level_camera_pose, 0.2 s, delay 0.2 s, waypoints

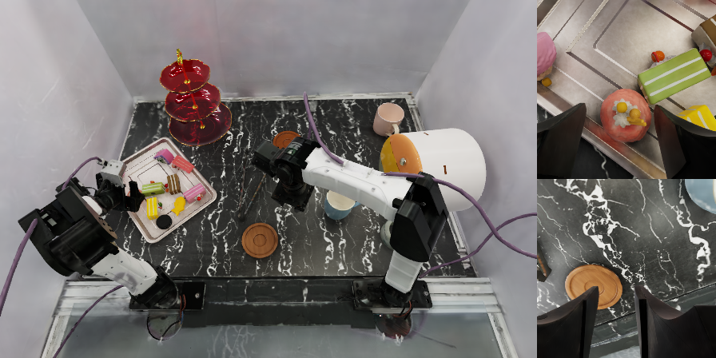R 47 715 344, 13 95 27, 89 1 -45, 35. L -464 817 435, 20 56 80, 97 1 -25, 68. Camera 848, -2 86 51, 100 2 0
R512679336513595527589501455035 L384704359520556580597501475068

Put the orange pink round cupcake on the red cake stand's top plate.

R527674344513591538595500468034 L384706358520557580597499476028
